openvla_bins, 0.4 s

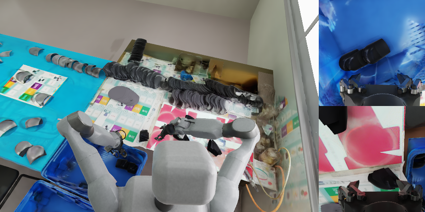R -15 202 1326, -50 26 83, -45 74 -50, 89. L -282 352 1357, 2 54 84, -73 -57 38, 88. Camera 1332, 1 -56 -83

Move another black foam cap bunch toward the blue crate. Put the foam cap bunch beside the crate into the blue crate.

152 136 123 128 142 157 254 139 103 114 140 154 145 255
